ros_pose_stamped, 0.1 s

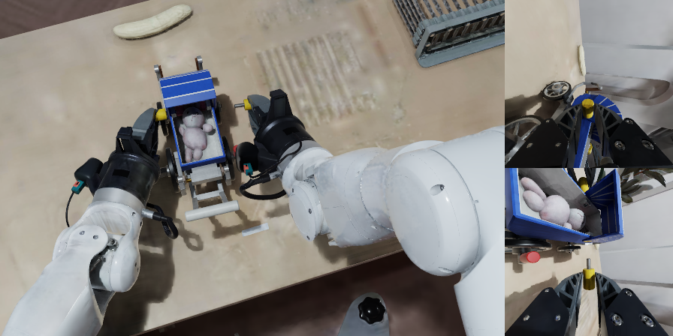R 607 -98 115, 86 20 -47, 50 -11 86, 17. L 626 62 110, 86 -45 -23, 26 -1 97, 17. Camera 175 26 1003, 35 -9 -93, -26 -97 0
right_pose: {position: {x: 0.6072, y: -0.0976, z: 0.1145}, orientation: {x: 0.606, y: 0.608, z: 0.435, w: 0.272}}
right_gripper: {position: 0.0168}
left_pose: {position: {x: 0.6256, y: 0.0624, z: 0.1101}, orientation: {x: 0.647, y: 0.445, z: 0.292, w: 0.547}}
left_gripper: {position: 0.0171}

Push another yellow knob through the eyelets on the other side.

right_pose: {position: {x: 0.6174, y: -0.0957, z: 0.1115}, orientation: {x: 0.583, y: 0.630, z: 0.434, w: 0.273}}
right_gripper: {position: 0.0007}
left_pose: {position: {x: 0.6255, y: 0.0623, z: 0.1101}, orientation: {x: 0.647, y: 0.445, z: 0.292, w: 0.547}}
left_gripper: {position: 0.0022}
